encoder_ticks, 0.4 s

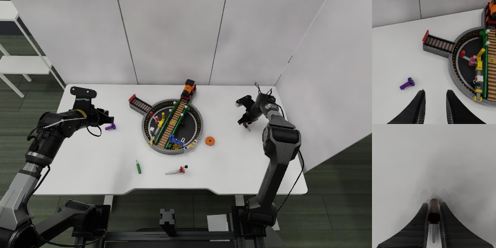R joints -9 125 -88 6 51 -42, 447 -352 35, 15 8 -98, 51 -86 0, 10. L joints -12 62 -62 0 50 -1, 305 245 302, 65 -15 -74, -20 -98 2, 20. Camera -106 -36 939, 51 -2 -86, 1 -100 3
1945,3471,1047,2112,2623,1567,10,1910,2758,1340,2053,2620,2041,20

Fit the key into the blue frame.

1965,3439,1027,2103,2673,1616,0,1902,2783,1353,1977,2606,2039,60
